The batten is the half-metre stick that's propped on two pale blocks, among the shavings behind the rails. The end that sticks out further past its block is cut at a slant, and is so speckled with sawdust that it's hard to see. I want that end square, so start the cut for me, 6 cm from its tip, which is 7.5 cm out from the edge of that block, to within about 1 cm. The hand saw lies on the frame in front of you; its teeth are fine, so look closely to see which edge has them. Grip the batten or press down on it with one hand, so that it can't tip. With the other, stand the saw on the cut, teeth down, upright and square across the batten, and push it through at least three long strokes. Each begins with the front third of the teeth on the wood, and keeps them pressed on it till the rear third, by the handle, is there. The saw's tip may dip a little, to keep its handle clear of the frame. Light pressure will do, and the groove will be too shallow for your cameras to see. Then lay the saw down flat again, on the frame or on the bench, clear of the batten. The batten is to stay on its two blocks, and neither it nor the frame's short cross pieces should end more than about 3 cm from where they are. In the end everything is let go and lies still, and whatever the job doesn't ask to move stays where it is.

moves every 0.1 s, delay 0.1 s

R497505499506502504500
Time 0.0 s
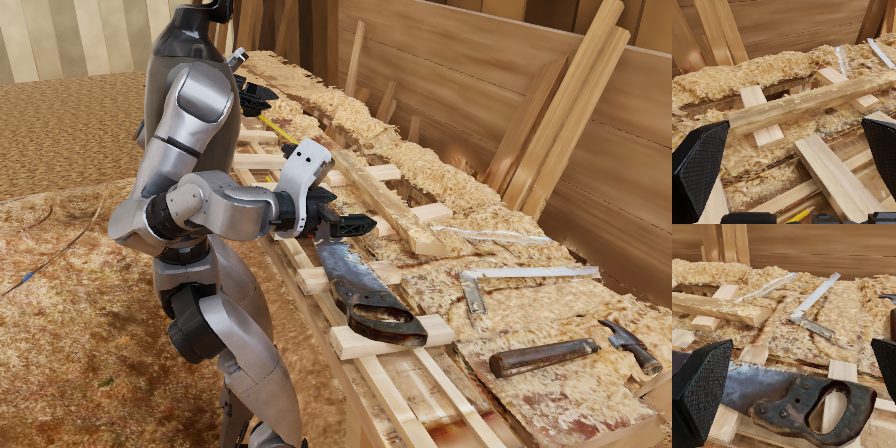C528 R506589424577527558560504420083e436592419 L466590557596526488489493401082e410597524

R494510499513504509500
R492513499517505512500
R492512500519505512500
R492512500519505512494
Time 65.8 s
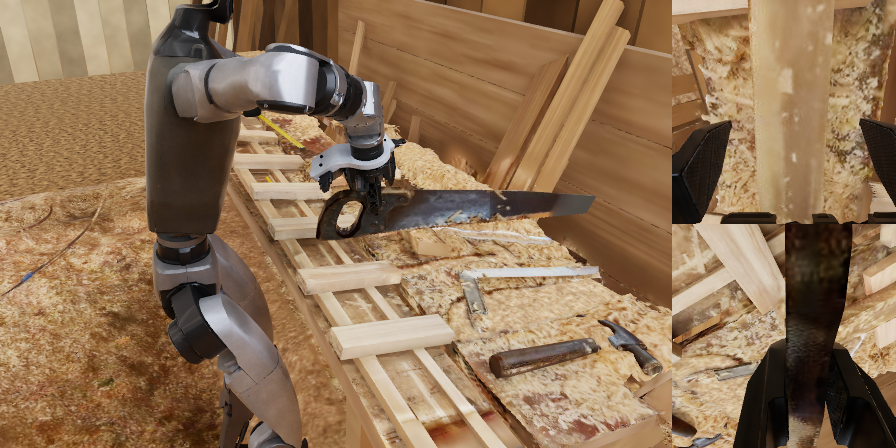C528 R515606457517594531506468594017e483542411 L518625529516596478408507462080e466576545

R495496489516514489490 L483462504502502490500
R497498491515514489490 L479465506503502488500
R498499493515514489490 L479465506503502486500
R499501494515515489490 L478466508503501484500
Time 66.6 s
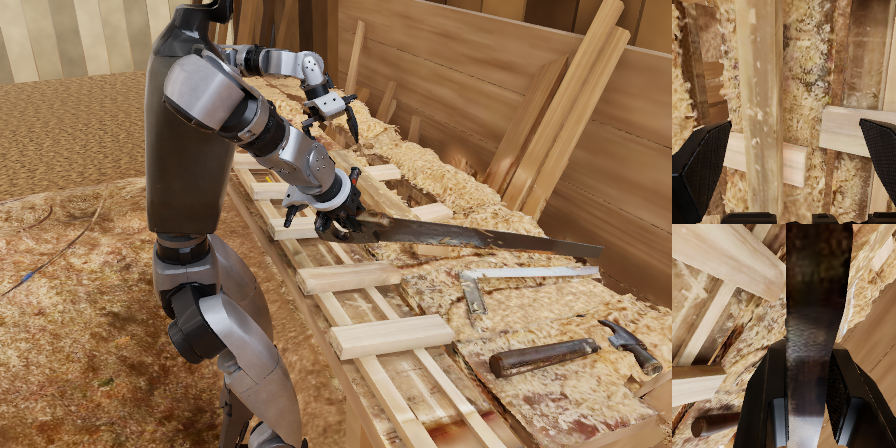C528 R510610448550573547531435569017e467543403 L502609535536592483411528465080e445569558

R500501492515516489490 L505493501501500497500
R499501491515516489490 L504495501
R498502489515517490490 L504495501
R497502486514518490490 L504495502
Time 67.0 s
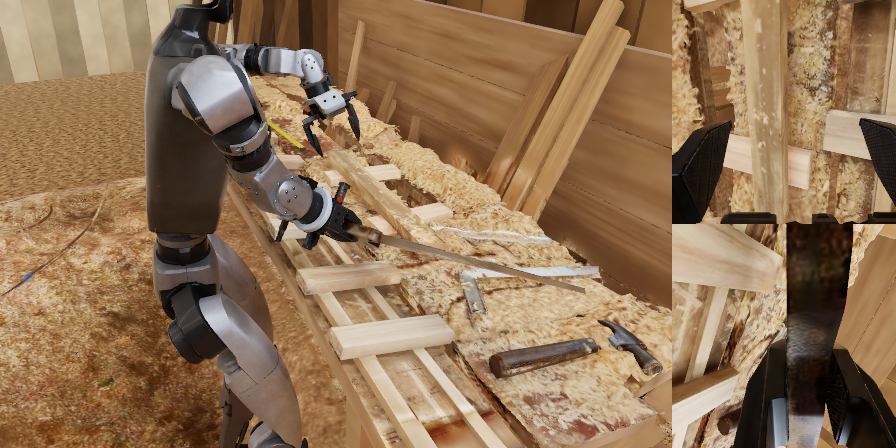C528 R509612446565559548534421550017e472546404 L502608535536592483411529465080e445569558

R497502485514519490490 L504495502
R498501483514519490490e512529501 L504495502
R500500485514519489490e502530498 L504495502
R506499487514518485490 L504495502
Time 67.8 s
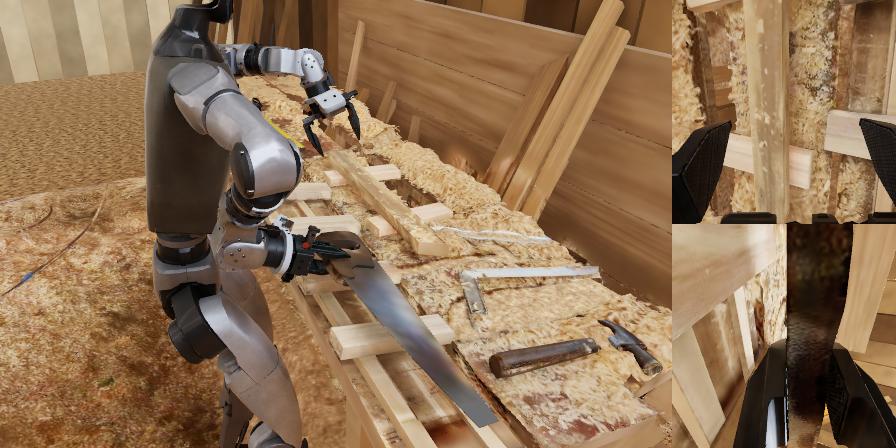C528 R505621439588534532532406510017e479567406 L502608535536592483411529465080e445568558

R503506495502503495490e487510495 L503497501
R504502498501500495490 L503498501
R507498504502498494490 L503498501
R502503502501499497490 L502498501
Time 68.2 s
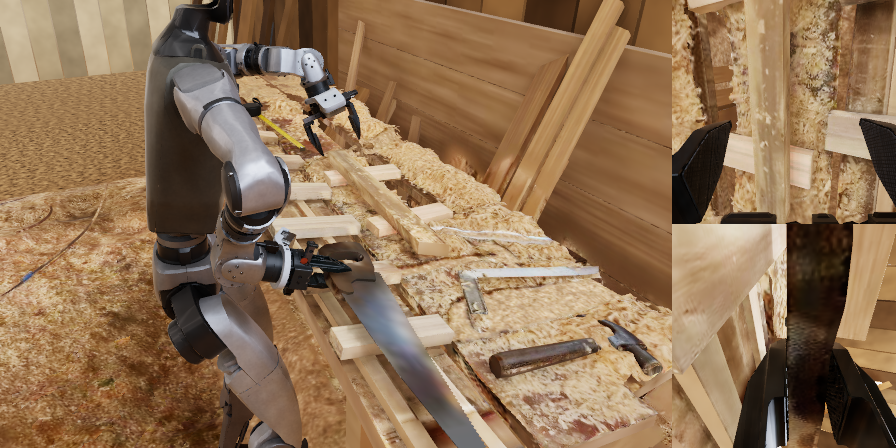C528 R505625438590532529531405508017e477572406 L502608535537592483411529465080e445568558

R500504500 L502498501
R500502499e489503495 L503498501
R500501498e487502494 L502498501
R502499500500498497490 L502498501
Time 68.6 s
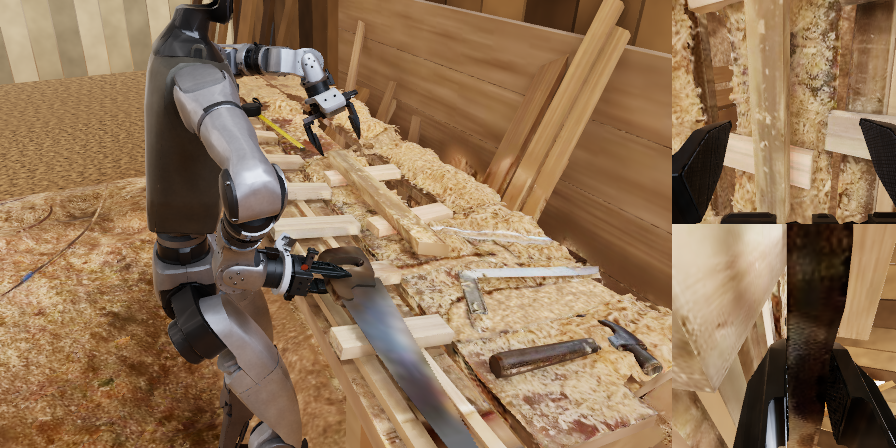C528 R505627438590532529531405506017e475574406 L503608535537592483411529465080e445568558

R503499501499498497490 L503498501
R500500501499498498490 L502498501
R499501500 L502498501
R498501499 L503498501
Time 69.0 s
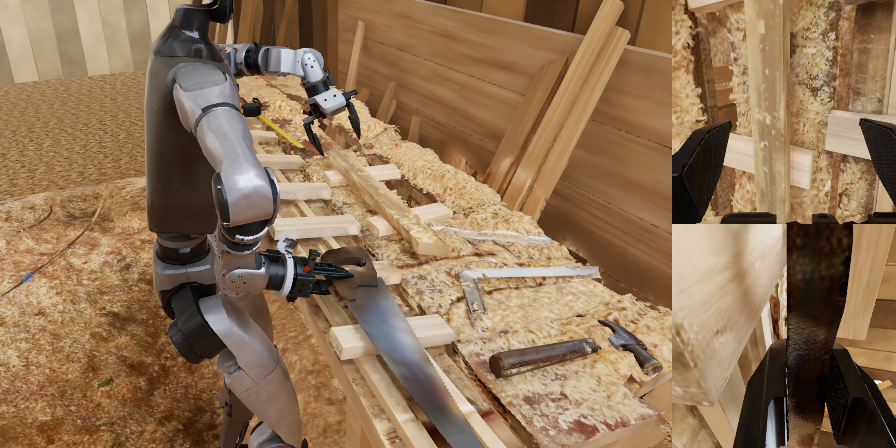C528 R506628438591530530529405506017e473575406 L503608535537592483411529465080e445568558

R498500499e493501497 L502498501
R497500499e493500497 L502498501
R498499500 L503498501
R498500499 L503498501
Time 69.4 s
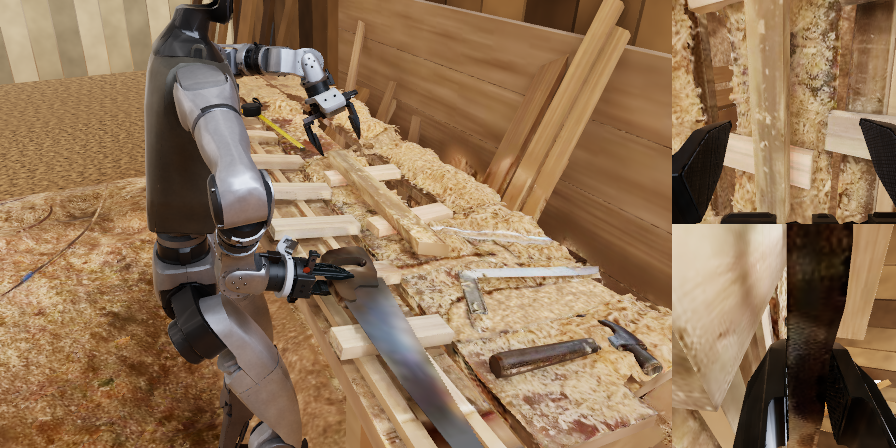C528 R506628438591529530529404506017e472575405 L503608535537592483411529465080e445568558

R497500499 L502498501
R497500499 L502498501
R497500499 L502498501
R497500499 L502498501
R497500499 L503498501
R497500499 L502498501
R497500499 L502498501
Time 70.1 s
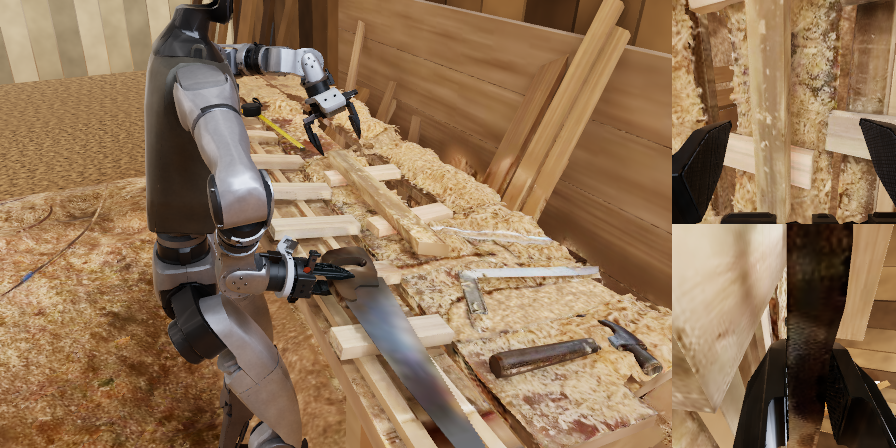C528 R506628438591529530528404507017e472575405 L503608535537591483411530465080e445568558

R498500499 L502498501
R498500499 L502499501
L502499501
L502498501
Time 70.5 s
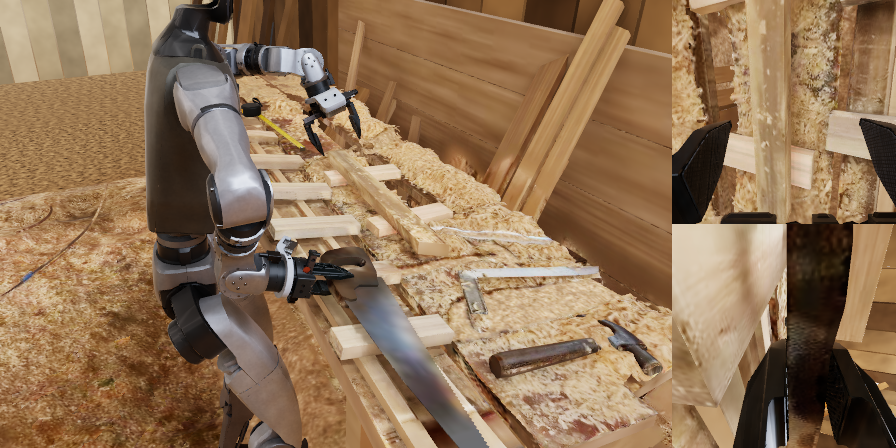C528 R506628438591529531528404507017e472575405 L503608535537591483411530465080e445568558

L502498501
L501499501
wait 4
R500500500501500499514
R500500500500500500512
R501500500500500500509
R502499502
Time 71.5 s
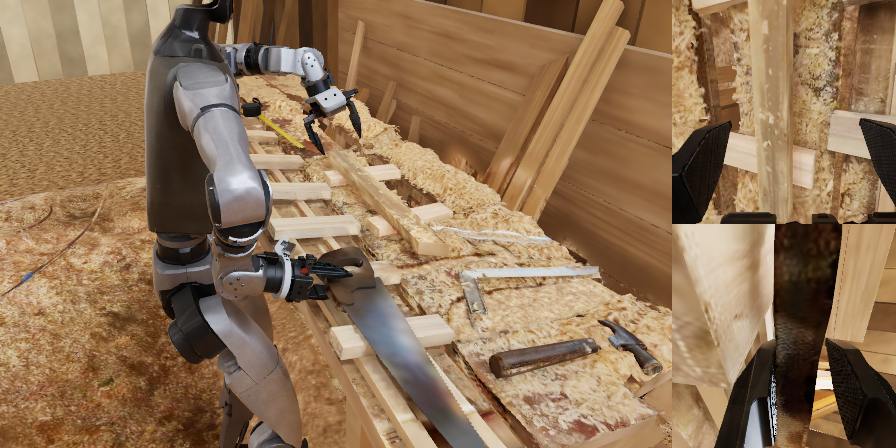C528 R505628437590530530529405508027e472575405 L503607535538591484411530465080e445568558

R502499502
R502499502
R502499502501500499512
R502499502501500499512
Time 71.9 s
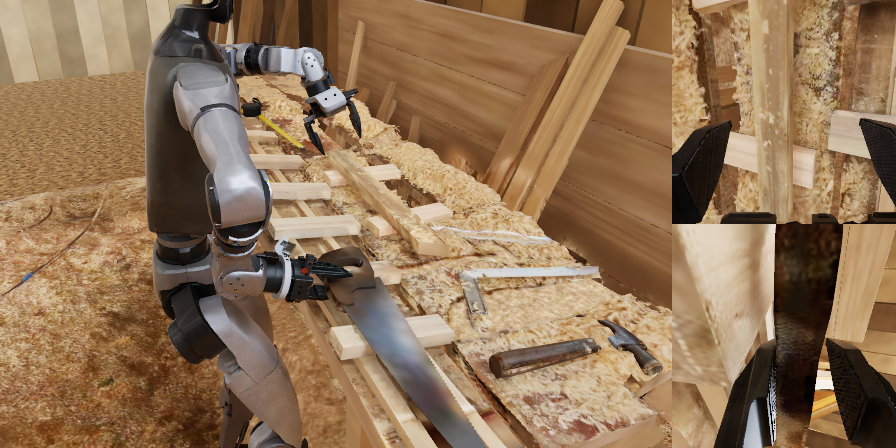C528 R505628437590530530529405509033e472575405 L503607535538591484411530465080e445568558

R502499502501500499506
R502499502
R502499502
R502499501
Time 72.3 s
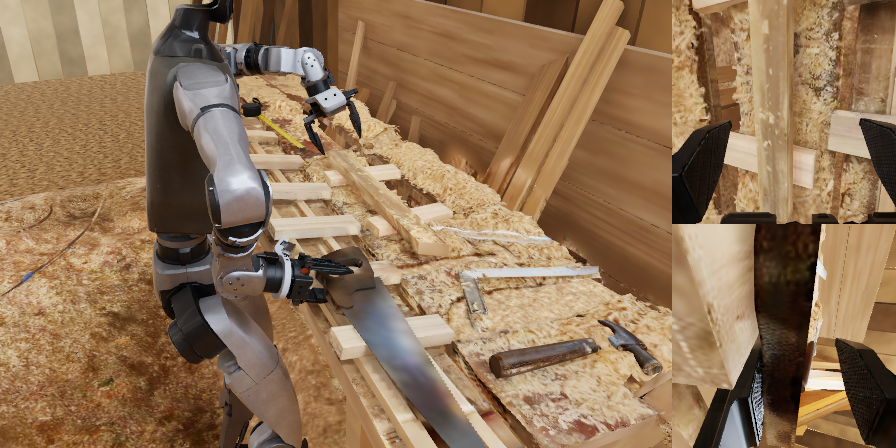C528 R505628438590530530529405508039e471575405 L503607535538591484411530465080e445568558

R490497497
R478495492
R469493490
R467493489
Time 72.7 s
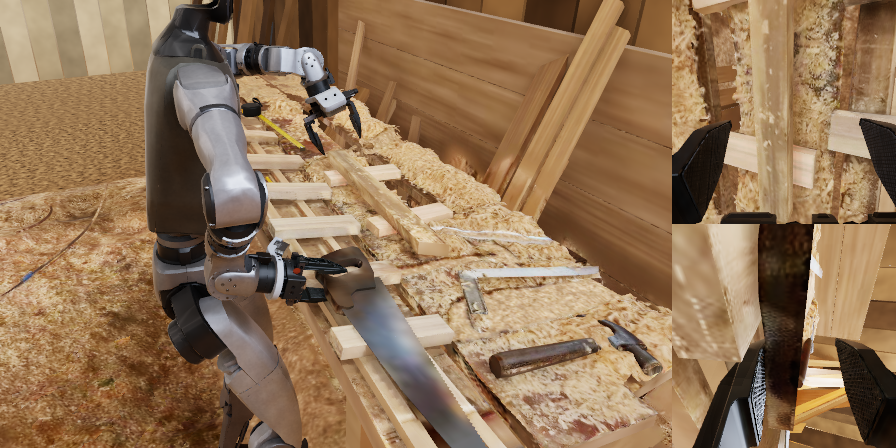C528 R500627436591528530527404508039e469574404 L503607535538591484411530465080e445568558

R478496494e481495492
R481491493500495501512e483486491
R483483492501491500512
R483475493502486500521
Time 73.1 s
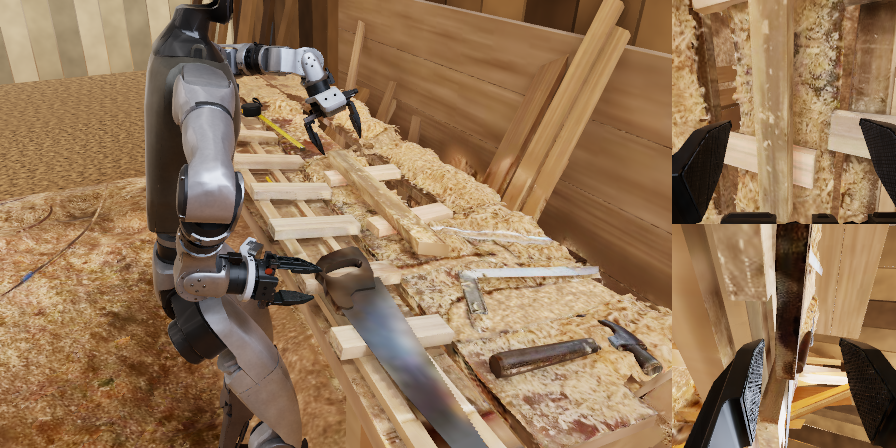C528 R493624432590529532527404510047e464571402 L503607535538591484411530465080e445568558

R480474493502485502515
R484484496502490503508
R489495499502496503500
R493502500501500503500
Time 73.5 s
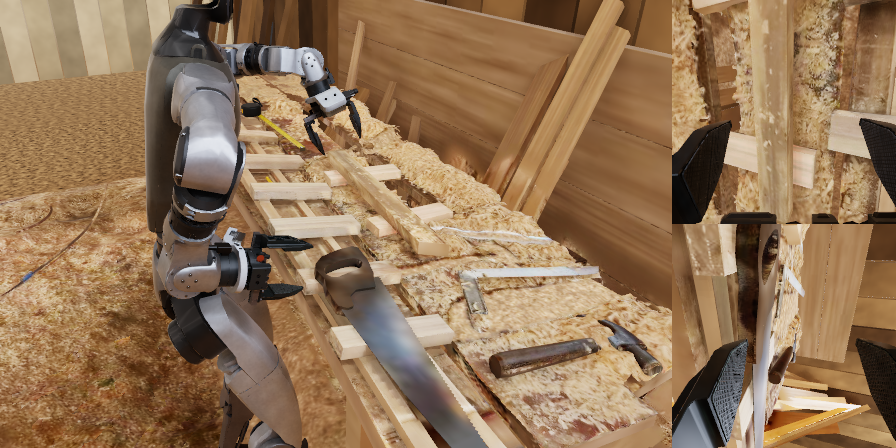C528 R490616430585526546523403512064e465562400 L503607535538591484411530465080e445568558

R494503499500500503500
R494503498499500503500
R494503498499500503500
R495503498499501503500
R495503498499501503500
R495503498499501503500
R495503498499500503500
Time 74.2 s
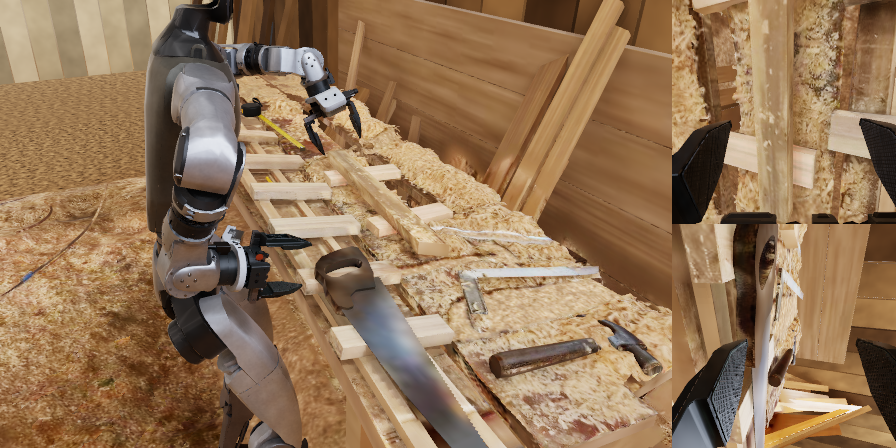C528 R489615431585525546523403511064e465562400 L503607535538591484411530465080e445568558

R495504497499500503500
R496503498
R496503498
R496503498
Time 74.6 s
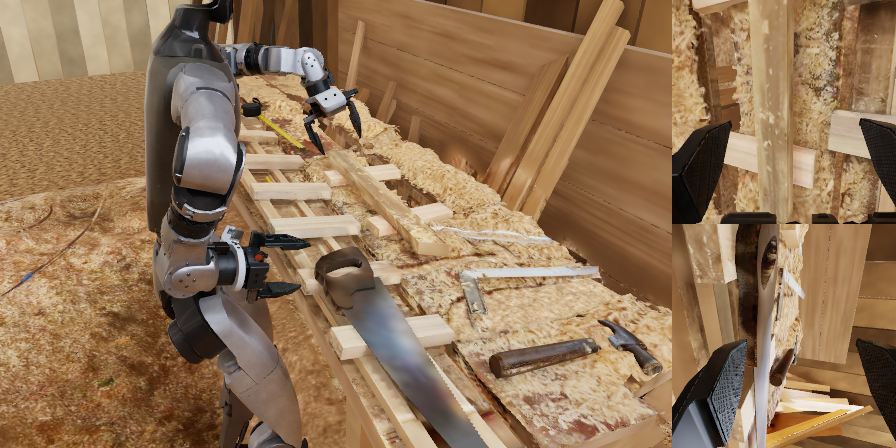C528 R489616431585526546524403511064e465562400 L503607536538591484411530465080e445568558

R497503498
R497503498
R497503498e495498499
R497502498e495498499
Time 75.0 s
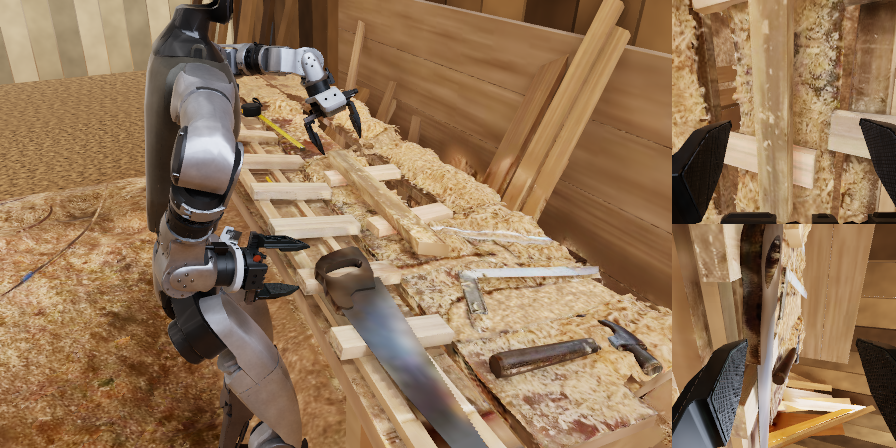C528 R488616430585527546525404511064e465562400 L503607536538591484411530465080e445568558

done
